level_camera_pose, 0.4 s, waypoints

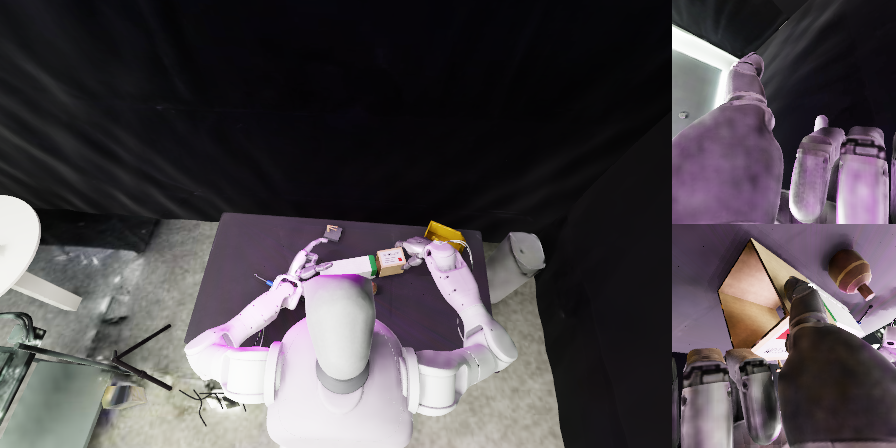R 252 1270 564, -25 97 -5, 17 -1 -99, 69, tips -53 -58 200, -53 -144 201, -25 -78 97, -4 -80 91, 14 -84 82. L -41 1152 530, 98 -12 16, -15 1 99, 83, tips -54 56 195, -56 156 194, -22 83 95, -3 85 90, 15 90 78. Camera 1357, -1 87 50, 100 1 0
R563817391475597495517499401069t500500500i500500500m500500500r500500500l500500500 L490788382598488516485501599083t500500500i500500500m500500500r500500500l500500500

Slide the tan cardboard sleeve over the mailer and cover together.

R562819391474597495517500401055 L490788382598490515485501599087t500501500
